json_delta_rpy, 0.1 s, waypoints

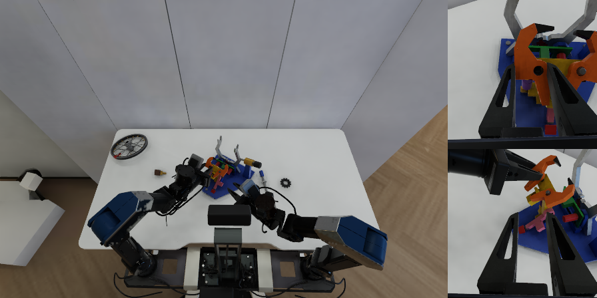R 218 -15 193, 70 66 -26, 69 -73 0, 27. L 333 87 137, 79 -46 -41, -49 -87 5, 31. Camera -139 4 951, 57 2 -82, 2 -100 -1

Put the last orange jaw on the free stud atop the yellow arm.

{"right": {"position": {"x": 0.8, "y": -0.1, "z": 0.1}, "rotation": {"roll": 0.5, "pitch": -0.1, "yaw": 0.0}, "grip": 0.28}, "left": {"position": {"x": -1.7, "y": -0.6, "z": -4.5}, "rotation": {"roll": 0.3, "pitch": 0.2, "yaw": 0.4}, "grip": 0.00}}
